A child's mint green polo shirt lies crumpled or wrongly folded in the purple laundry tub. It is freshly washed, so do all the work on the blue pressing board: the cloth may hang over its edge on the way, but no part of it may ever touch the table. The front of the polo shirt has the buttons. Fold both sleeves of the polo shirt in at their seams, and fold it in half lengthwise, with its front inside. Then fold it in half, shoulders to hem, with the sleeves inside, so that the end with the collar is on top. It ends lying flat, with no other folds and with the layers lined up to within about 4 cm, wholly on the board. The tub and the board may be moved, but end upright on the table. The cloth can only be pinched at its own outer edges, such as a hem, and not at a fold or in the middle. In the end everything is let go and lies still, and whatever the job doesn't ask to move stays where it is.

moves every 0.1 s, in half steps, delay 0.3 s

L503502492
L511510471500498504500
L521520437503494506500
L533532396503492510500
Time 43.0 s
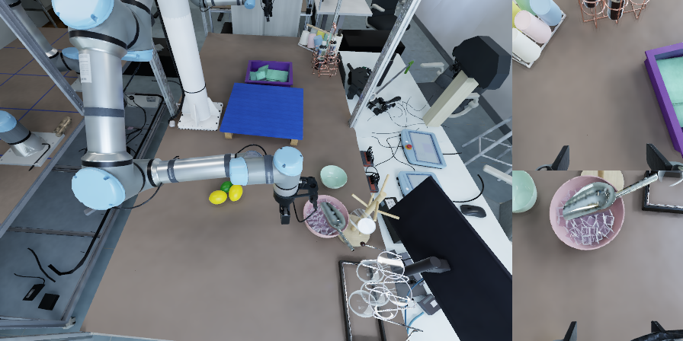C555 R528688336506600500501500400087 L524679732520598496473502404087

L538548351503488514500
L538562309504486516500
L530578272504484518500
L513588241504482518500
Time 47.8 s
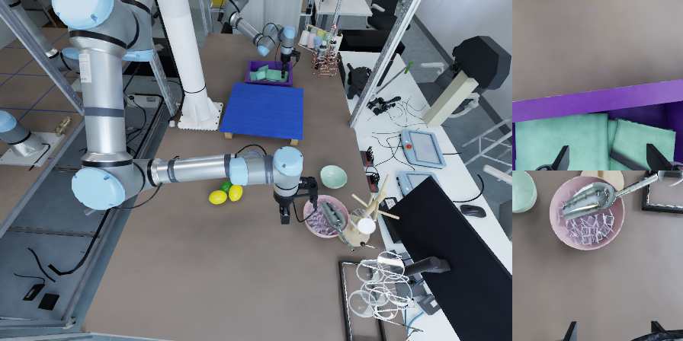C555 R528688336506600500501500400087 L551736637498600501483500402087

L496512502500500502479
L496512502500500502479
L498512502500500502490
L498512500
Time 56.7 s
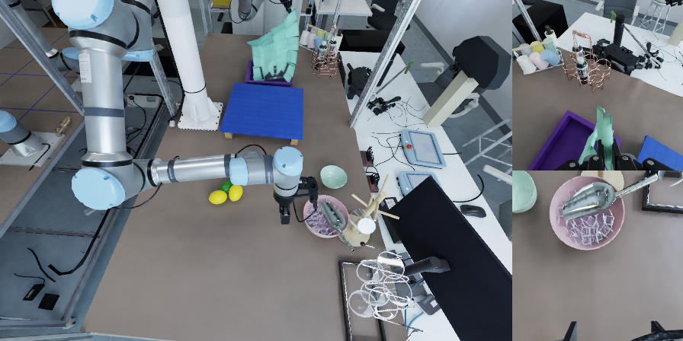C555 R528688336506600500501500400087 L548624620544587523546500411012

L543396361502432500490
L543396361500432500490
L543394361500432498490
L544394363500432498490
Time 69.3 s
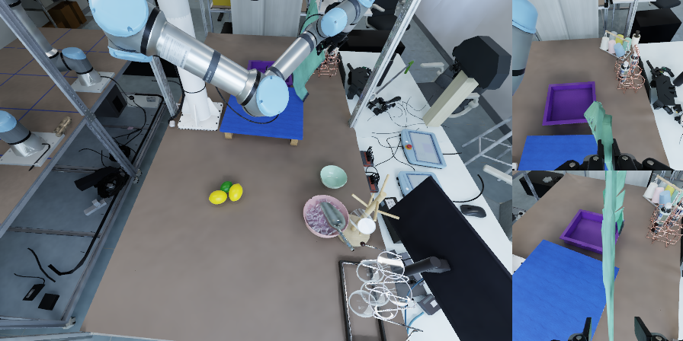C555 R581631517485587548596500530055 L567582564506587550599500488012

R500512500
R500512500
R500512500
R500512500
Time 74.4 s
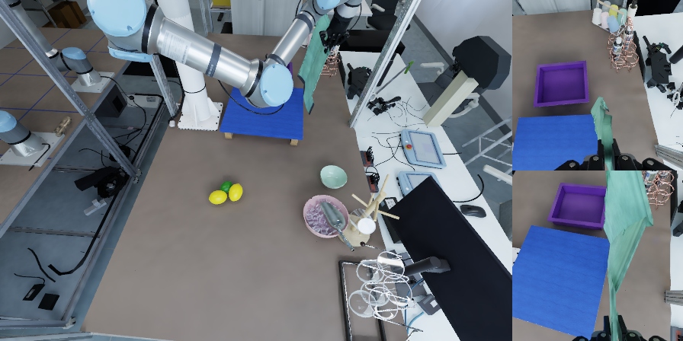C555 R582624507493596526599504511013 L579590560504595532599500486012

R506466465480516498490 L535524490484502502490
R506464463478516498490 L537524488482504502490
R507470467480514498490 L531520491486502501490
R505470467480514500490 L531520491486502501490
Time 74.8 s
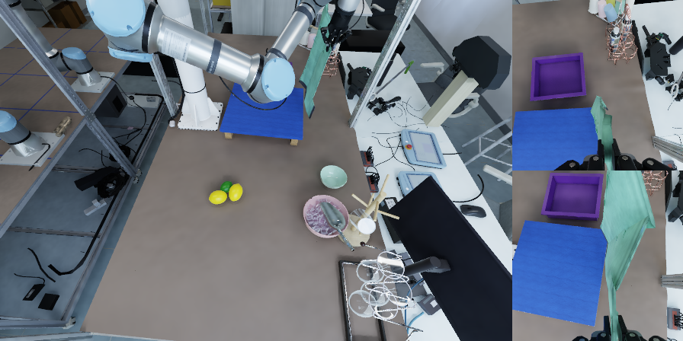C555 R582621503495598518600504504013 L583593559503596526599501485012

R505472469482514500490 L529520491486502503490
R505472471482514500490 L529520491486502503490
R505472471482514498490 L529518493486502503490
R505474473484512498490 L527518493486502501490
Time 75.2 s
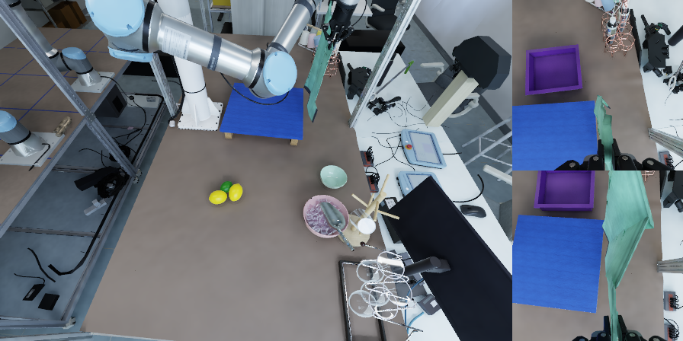C555 R583617499496599510600504497013 L587595557503598520599500484012

R505476475486512498490 L525516493488502501490
R504480477488510499490 L519514494490502501490
R504482479488510499490 L517512494492502501490
R504482481490508499490 L516510496492502501490
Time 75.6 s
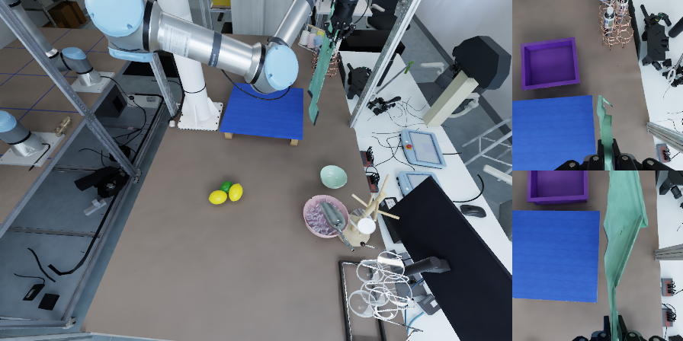C555 R583614496497600503600503492013 L590598556502599514599500483012

R504484483490508499490 L516510496492502501490
R502484484490508499490 L516510496492502501490
R502486486492506499490 L514508497494500503490
R502486486492506499490 L514508497494500503490
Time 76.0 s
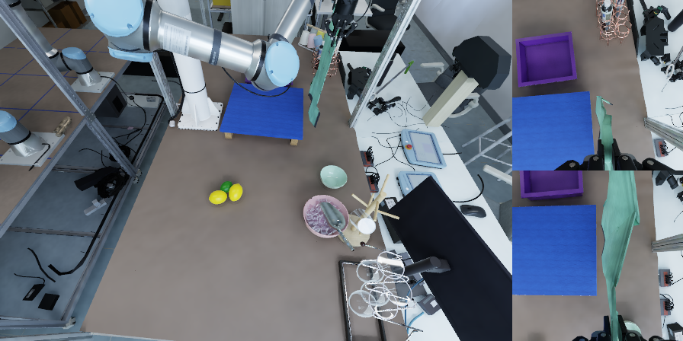C555 R583612494497600498599502488013 L592599556502599511598500482012

R503488488492506499490 L512506497
R503490488494506501490 L510506497496500500490
R503490490494504501490 L510504497
R503490490494504501490 L508504497496502500490
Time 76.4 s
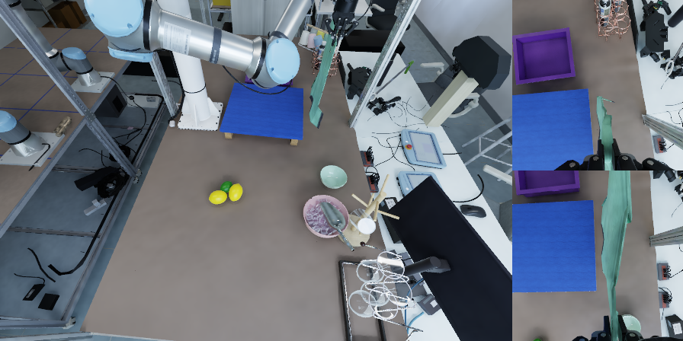C555 R583610492498600495599502486013 L594600555501600508598500482012

R503490492496504500490 L508506499
R503492492496504498490 L508506499496500500490
R503492492496504498490 L508504499
R503492492496504498490 L506504499496500500490
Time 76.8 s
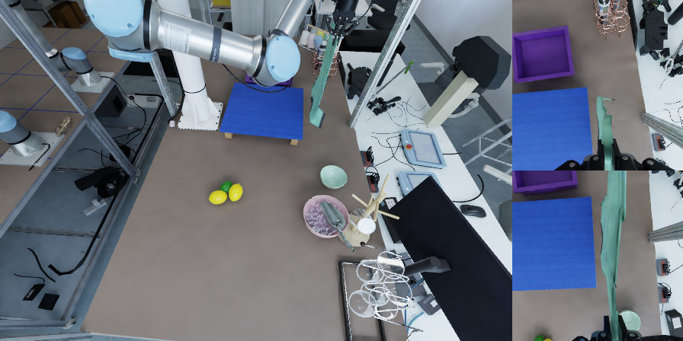C555 R584609491497600492599501484013 L595601555501600507598500481012

R501492492496504498490 L506504499
R501492492496504500490 L506504499496500500490
R501492492496504500490 L508504497
R503492492494504501490 L508504497496500500490
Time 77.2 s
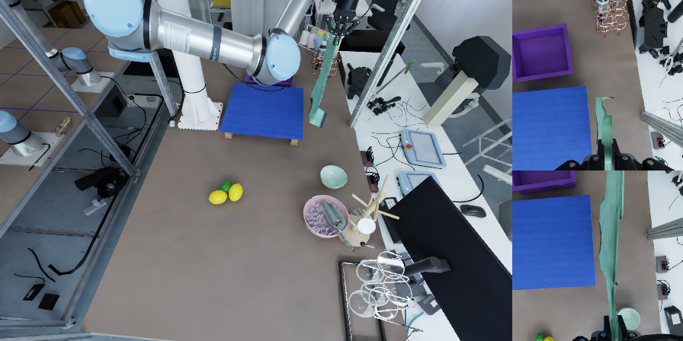C555 R584609490498600491598501482013 L596601555501600505598500481012

R503492492494504499490 L508504497
R503494492 L506504499
R501494494 L504502500
R502496496
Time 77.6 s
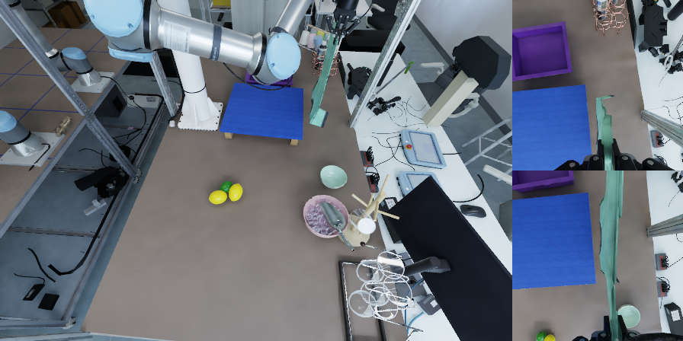C555 R584608490497599489598501481013 L597602554501600504598500481012

hold
hold
hold
hold
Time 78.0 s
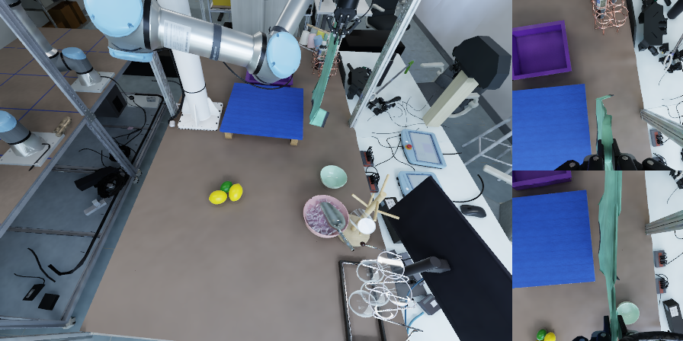C555 R584607489498599488598500480013 L597602554501600503598500481012

hold
hold
hold
hold
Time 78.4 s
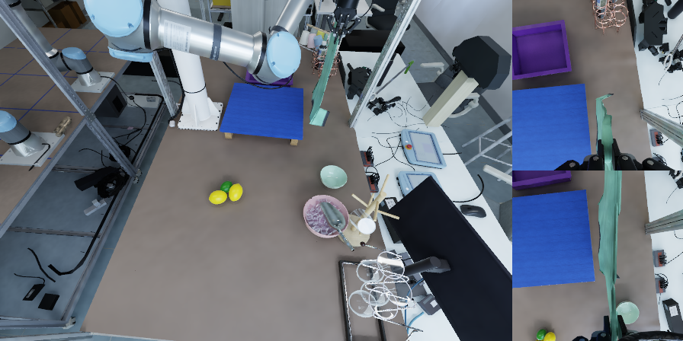C555 R584607489498599487598500480013 L597602554501600503598500481012

hold
hold
hold
hold
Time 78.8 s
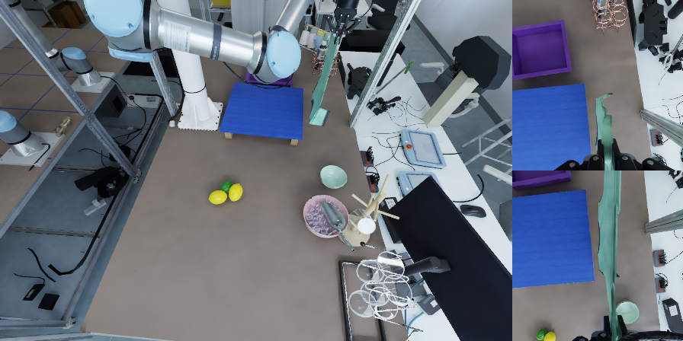C555 R584607489498599487598500480013 L597602554501600503598500481012

hold
hold
hold
hold
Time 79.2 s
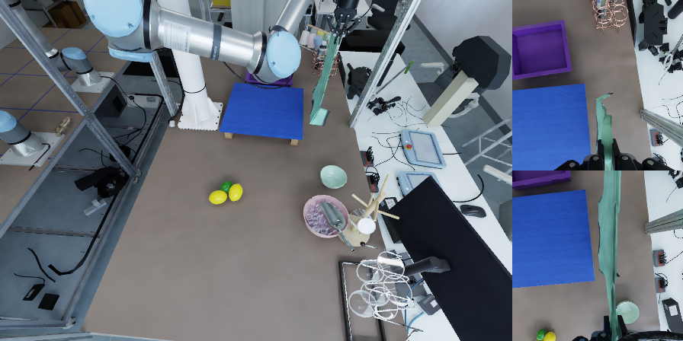C555 R584607489498599487598500480013 L597602554501600503598500481012

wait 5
R500512500500498502490 L498512502
R500524502 L494524503498498502490
R500536502500496502490 L492536503
R500548502 L490544501498496502490
R498554504500494500490 L488548501
R498554504500494500490 L488550501
R498554504500494500490 L488550501498496500490
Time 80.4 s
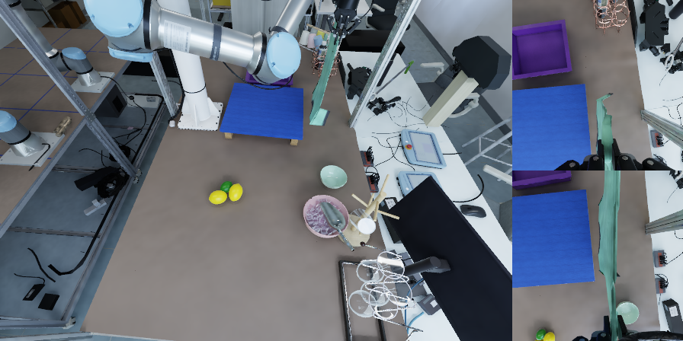C555 R584608489498599488598500480013 L597604555500600503598500482012

R498554504500494500490 L488552501
R487546505 L480544502
R476538505 L472538503
R466532506 L464530504
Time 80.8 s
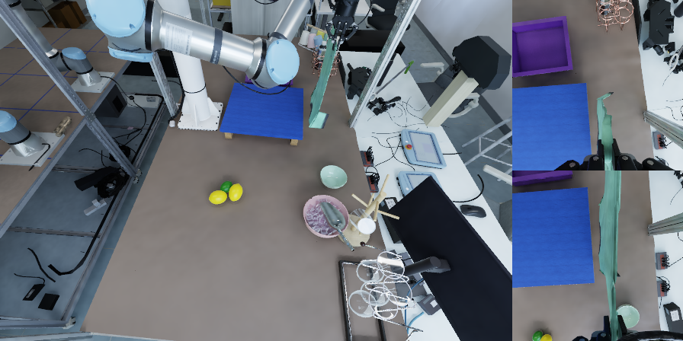C555 R584614489498599488599500483013 L596610555500600502599500483012

R458528506 L458526506
R454524507 L454522507
R452524507 L452522507500498500490
R452522507 L452522505
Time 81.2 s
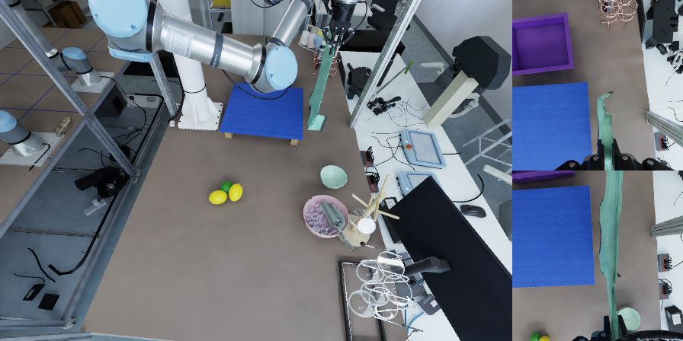C555 R583618490498599488599500484013 L594614556500600502599500484012

R454522507 L454520505
R454520507 L452518505
R454518507 L452516505
R452518507 L450514505
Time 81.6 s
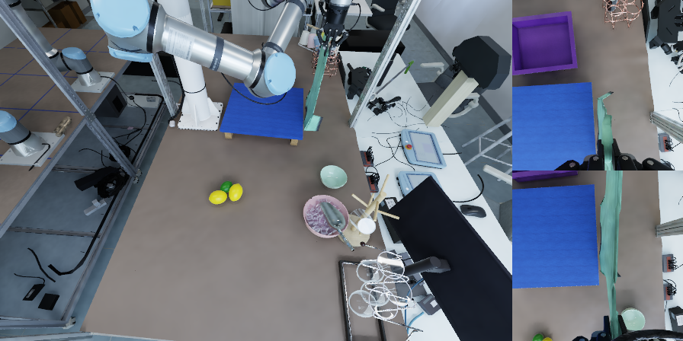C555 R577621491498599488599500484013 L588617557500600502599500484012

R450516507 L450514505
R450516507 L450514505
R450516507 L450514505
R450516507 L450512505
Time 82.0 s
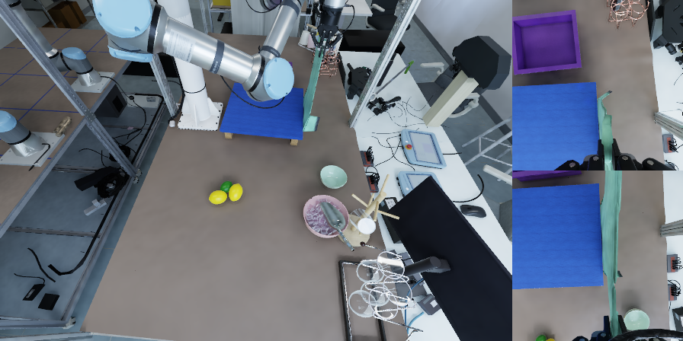C555 R571622491498599488599500484013 L582618558500600502599500485012

R450516507 L450512505
R460512506 L460510504
R462514506 L460512504
R462518506 L460514504
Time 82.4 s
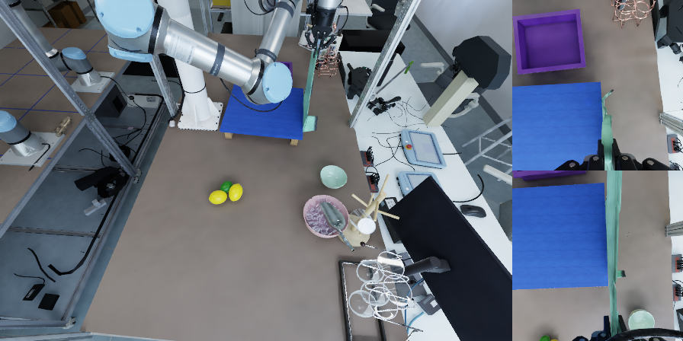C555 R566624492498599488599500484013 L577620559500600502599500485012

R458520506 L458518504
R456522505 L456520505
R454524505 L454520505
R454524505 L452520505
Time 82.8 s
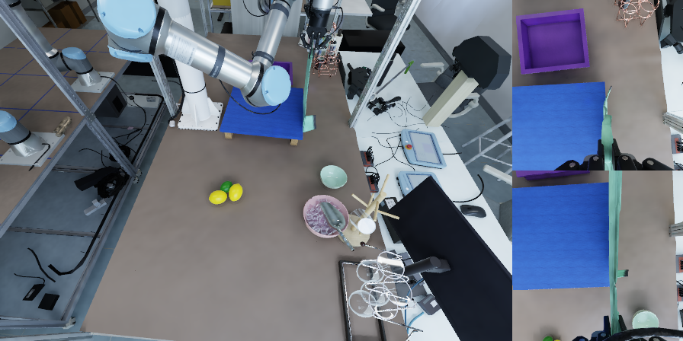C555 R561625493498599488599500484013 L572621559500600502599500485012

R452524507 L452520505
R452524507 L452520505
R462518506 L462516504
R464520506 L464518504
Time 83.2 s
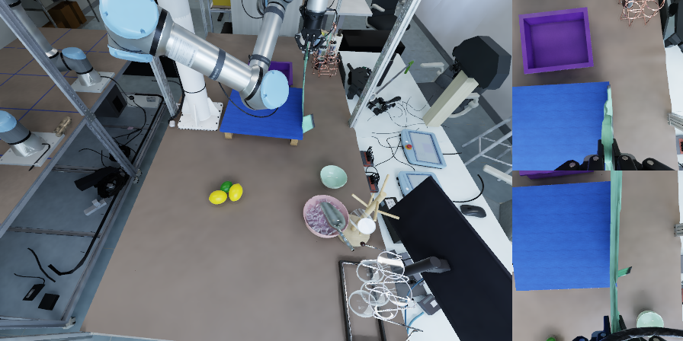C555 R556627494498599488599500484013 L567623560500600502599500485012

R464522504 L464522504
R462526504 L462524504
R458528504 L458526504
R458530506 L456528505
